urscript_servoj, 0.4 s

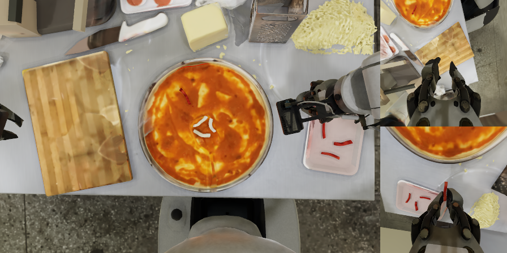R joints -7 -30 3 -109 -20 -52 61, 346 -172 73, -9 33 -94, 97 24 0, 7. L joints 97 59 -65 -93 83 -37 76, 300 409 282, -15 -41 -90, -94 34 0, 20. Camera 302 11 833, -1 11 -99, 0 -99 -11
servoj([-0.1279, -0.5248, 0.0557, -1.9080, -0.3538, -0.9102, 1.0597]) # right
rq_move(240) # right
servoj([1.6992, 1.0368, -1.1319, -1.6281, 1.4455, -0.6510, 1.3285]) # left
rq_move(212) # left

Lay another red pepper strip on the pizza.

servoj([0.0265, -0.7734, -0.1253, -1.7775, -0.4131, -1.0016, 0.9161]) # right
rq_move(255) # right
rq_move(211) # left
